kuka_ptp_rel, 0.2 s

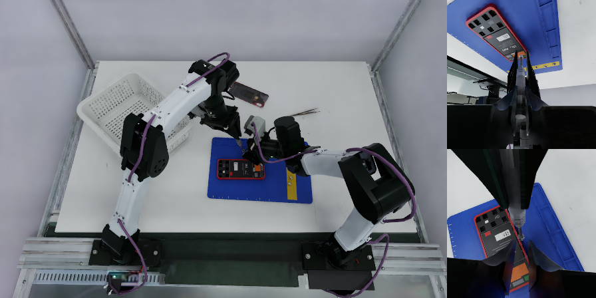R joints 29 97 41 22 -30 -16, 318 -45 55, 38 78 -49, 88 -46 -6, 23. L joints -34 129 124 -83 15 -99, 334 -7 135, -12 -23 -96, 91 -42 -1, 14. Camera -157 15 946, 48 1 -88, 2 -100 -1

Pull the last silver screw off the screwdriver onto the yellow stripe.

R: PTP_REL {A1 0.33, A2 0.80, A3 0.04, A4 0.69, A5 -0.33, A6 -0.53}
R: GRIP(23.0)
L: PTP_REL {A1 0.00, A2 0.01, A3 0.07, A4 -0.06, A5 0.00, A6 0.00}
L: GRIP(0.0)
